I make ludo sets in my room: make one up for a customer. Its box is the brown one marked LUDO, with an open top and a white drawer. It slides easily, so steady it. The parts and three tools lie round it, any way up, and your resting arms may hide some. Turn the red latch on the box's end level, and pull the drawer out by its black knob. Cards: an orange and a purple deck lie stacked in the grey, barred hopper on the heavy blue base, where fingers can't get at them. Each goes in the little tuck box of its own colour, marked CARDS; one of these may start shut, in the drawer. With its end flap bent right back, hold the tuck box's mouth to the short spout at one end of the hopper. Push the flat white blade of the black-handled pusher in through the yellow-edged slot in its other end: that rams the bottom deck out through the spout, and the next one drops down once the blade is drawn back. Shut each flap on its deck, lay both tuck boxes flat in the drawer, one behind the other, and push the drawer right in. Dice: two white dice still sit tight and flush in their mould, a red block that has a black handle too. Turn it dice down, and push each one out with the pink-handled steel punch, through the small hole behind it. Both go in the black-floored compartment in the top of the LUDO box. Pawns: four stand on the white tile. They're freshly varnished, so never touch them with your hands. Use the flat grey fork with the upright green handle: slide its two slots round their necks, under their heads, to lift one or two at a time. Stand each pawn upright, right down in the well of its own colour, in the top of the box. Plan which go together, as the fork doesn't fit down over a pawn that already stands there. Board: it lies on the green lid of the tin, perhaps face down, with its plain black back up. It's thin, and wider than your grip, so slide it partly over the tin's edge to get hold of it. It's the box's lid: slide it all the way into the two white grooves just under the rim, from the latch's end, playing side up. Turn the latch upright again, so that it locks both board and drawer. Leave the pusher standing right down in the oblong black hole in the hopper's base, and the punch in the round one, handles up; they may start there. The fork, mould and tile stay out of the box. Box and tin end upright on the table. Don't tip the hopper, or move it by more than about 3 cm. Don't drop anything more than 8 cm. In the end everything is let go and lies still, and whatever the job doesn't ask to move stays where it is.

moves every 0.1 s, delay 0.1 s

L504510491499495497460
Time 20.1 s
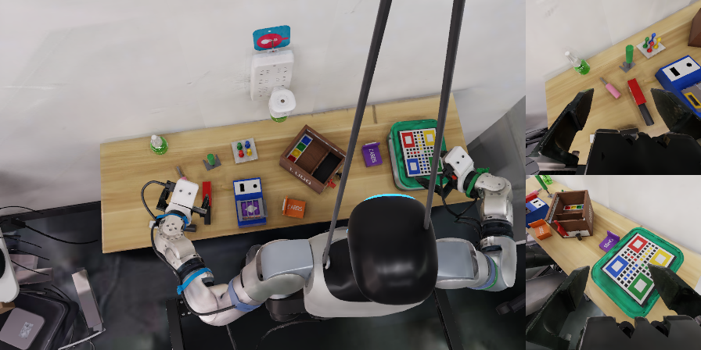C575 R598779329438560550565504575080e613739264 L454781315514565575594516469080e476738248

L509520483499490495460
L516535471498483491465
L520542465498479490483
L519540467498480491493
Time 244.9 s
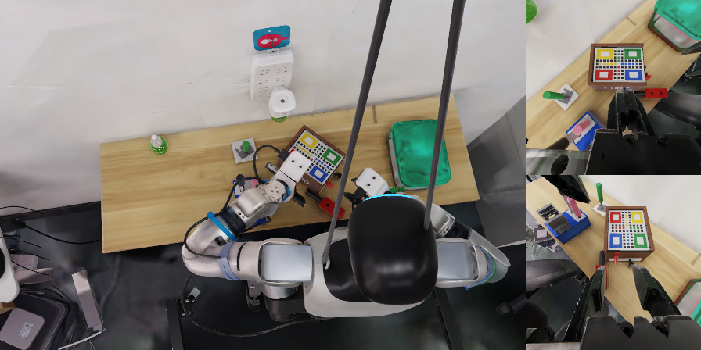C575 R550779316438565545560501580033e611741268 L519774323544572553578498438000e469732272

hold
hold
hold
hold
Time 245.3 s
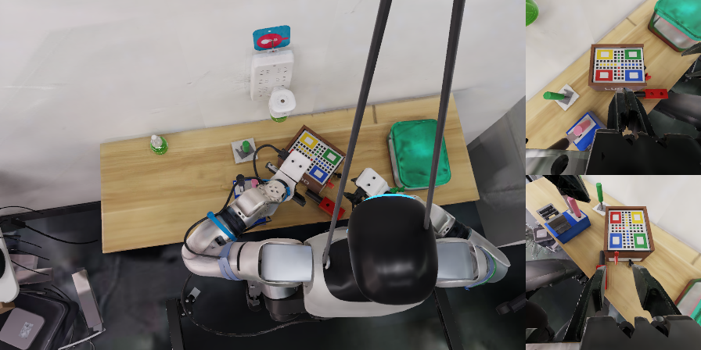C575 R550779316438565545559501580033e611741268 L519774323544572553578498437000e469732273

hold
hold
hold
hold
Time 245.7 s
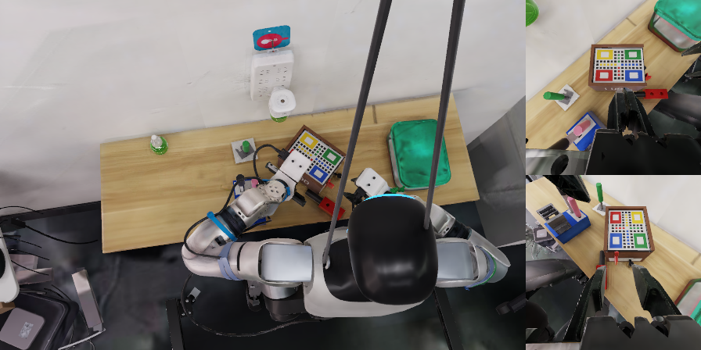C575 R550779316438565545559501580033e611741268 L519774323544572553578498437000e469732273

hold
hold
hold
hold
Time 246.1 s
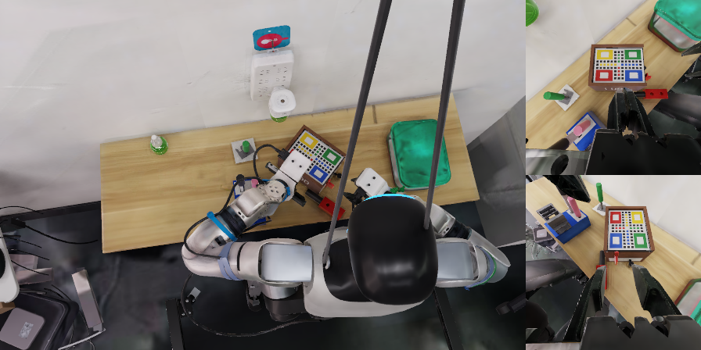C575 R550779316438565545559501580033e611741268 L519774323544572553578498437000e469732273

done
